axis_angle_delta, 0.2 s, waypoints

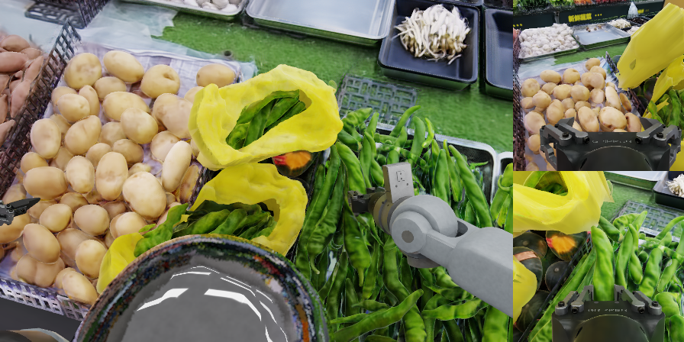R 542 -95 110, 58 31 -76, 45 -89 -2, 30. L 301 465 291, 74 -30 -60, -38 -93 0, 102. Camera -35 -39 1069, 51 14 -85, 26 -96 0

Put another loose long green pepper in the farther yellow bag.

right position: -0.1 -0.2 5.8; rotation: 0.65 0.56 -0.51 2.9; gripper: 1.9
